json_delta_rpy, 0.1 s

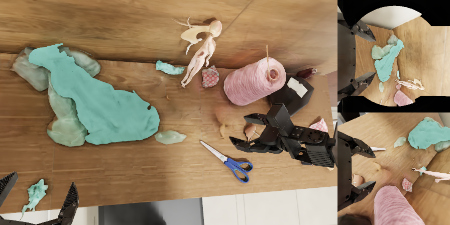R 354 -198 56, 26 31 -91, 73 -68 -3, 85. L 256 334 184, 77 -22 -60, -24 -97 4, 108. Camera 305 200 702, 15 -24 -96, -3 -97 24

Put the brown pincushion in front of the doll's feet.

{"right": {"position": {"x": -3.1, "y": -19.5, "z": 0.2}, "rotation": {"roll": -2.0, "pitch": 0.8, "yaw": 3.5}, "grip": 0.80}}
